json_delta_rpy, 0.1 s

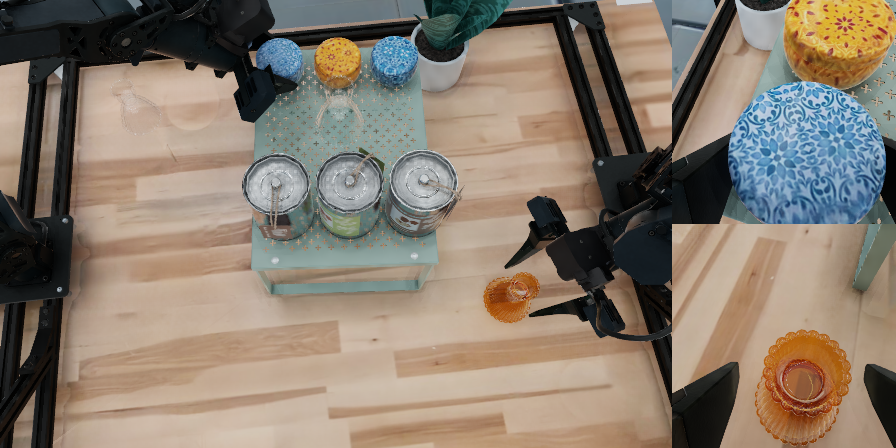R -123 -236 76, -19 68 -71, 97 26 -1, 66. L 196 60 172, 15 -70 -70, -98 -21 0, 64. Camera -263 24 775, 35 -2 -94, -10 -99 -2

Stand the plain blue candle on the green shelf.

{"right": {"position": {"x": 0.0, "y": 1.0, "z": -0.6}, "rotation": {"roll": 0.0, "pitch": 0.1, "yaw": -0.2}, "grip": 0.83}, "left": {"grip": 0.29}}
